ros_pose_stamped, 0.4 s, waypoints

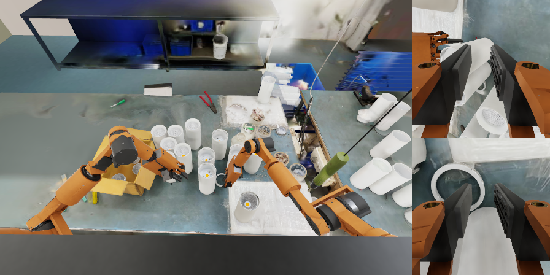R 477 -90 42, 2 20 -98, -100 10 0, 25. L 406 95 245, 8 -42 -90, -16 89 -43, 21. Base. Camera 58 1 943, 61 0 -79, 0 -100 0
right_pose: {position: {x: 0.4772, y: -0.0902, z: 0.0422}, orientation: {x: -0.669, y: 0.737, z: 0.068, w: 0.075}}
right_gripper: {position: 0.0245}
left_pose: {position: {x: 0.4057, y: 0.0946, z: 0.2445}, orientation: {x: -0.087, y: 0.971, z: -0.221, w: 0.020}}
left_gripper: {position: 0.0205}
base: {forward: 0.0000, left: 0.0000, turn_left: 0.000}

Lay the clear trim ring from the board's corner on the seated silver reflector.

right_pose: {position: {x: 0.4763, y: -0.0796, z: 0.0212}, orientation: {x: -0.669, y: 0.737, z: 0.068, w: 0.075}}
right_gripper: {position: 0.0235}
left_pose: {position: {x: 0.4057, y: 0.0948, z: 0.2446}, orientation: {x: -0.088, y: 0.971, z: -0.221, w: 0.020}}
left_gripper: {position: 0.0222}
